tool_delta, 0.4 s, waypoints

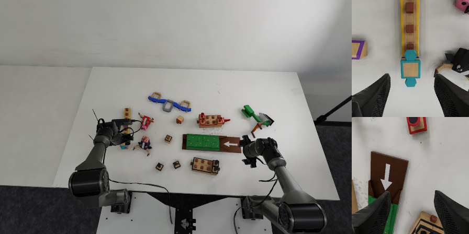R 316 896 293, -6 98 20, 17 21 -96, 60. L -283 918 357, 0 99 13, 100 -1 5, 60. Camera 996, -1 88 48, 100 1 0

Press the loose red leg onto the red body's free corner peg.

R547500517490519487501 L503498495501501499499
